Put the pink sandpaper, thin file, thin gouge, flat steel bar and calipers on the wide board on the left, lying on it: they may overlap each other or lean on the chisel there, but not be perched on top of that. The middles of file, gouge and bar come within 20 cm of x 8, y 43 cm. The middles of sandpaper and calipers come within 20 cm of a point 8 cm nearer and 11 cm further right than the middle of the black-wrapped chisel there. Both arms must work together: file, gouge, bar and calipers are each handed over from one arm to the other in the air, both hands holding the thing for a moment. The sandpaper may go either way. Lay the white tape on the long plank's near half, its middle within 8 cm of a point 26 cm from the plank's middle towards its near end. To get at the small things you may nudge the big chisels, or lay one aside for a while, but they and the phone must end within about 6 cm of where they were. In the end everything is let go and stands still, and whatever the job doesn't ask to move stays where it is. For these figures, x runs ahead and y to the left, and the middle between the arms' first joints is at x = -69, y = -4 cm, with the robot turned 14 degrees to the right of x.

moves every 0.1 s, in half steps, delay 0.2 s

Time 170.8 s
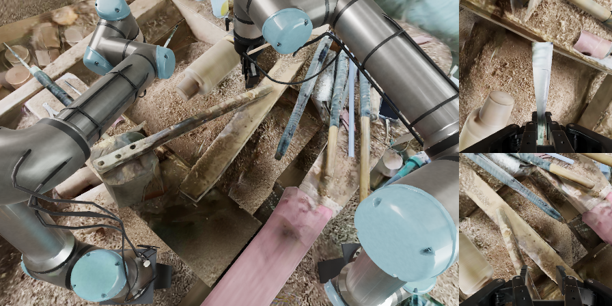C565 R508659379500600500519500402046 L419696419499598521402494520013

L254584528505406512490
L241586513507402512490
L293570506505422510490
L278574495507418512490
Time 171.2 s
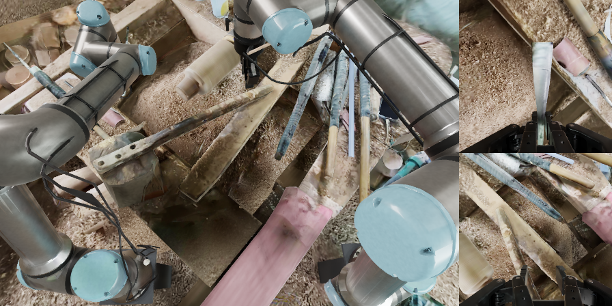C565 R508659379500600500519500402046 L391706425486597519402490481013

L278574485509418512490
L275574477509418512490
L287570469509422512490
L317560469507434510490
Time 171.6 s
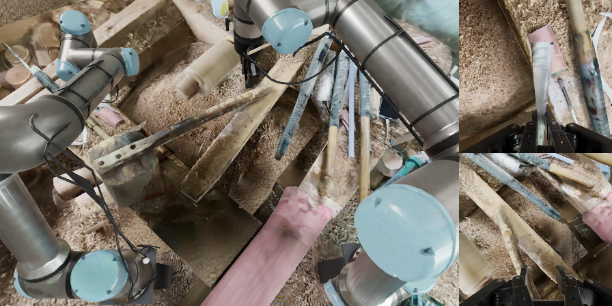C565 R508659379500600500519500402046 L367713425476596516413487452013

L363546473506450508490
L411532481504468506490
L449520487502482504490
L474512493502490502490
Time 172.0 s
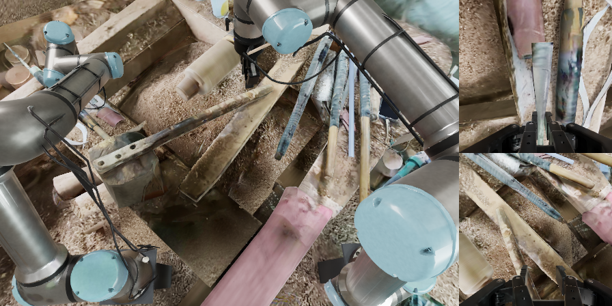C565 R508659379500600500519500402046 L343721422468594511433485427013

L486506495
L494504498
L496504498
L498504498
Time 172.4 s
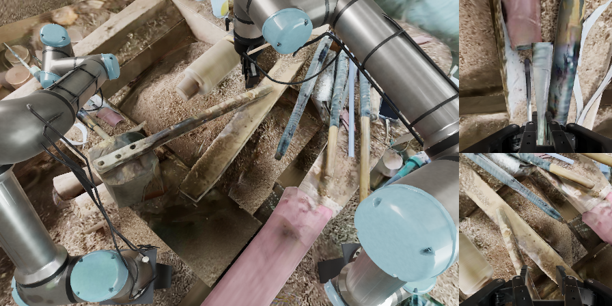C565 R508659379500600500519500402046 L337723420466593509439485422013

L498504498
L498504498
L498504498
L498504498
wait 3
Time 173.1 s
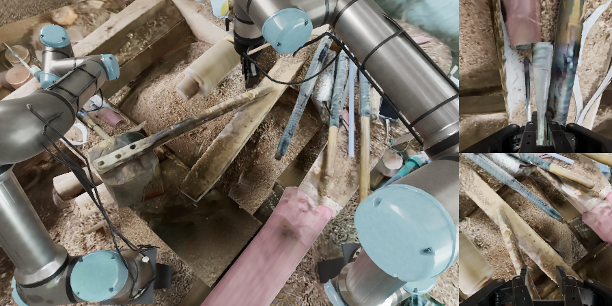C565 R508659379500600500519500402046 L337723420465593509440485422013

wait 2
L500530502
L500588502
L500616502
L500604500
L502574500
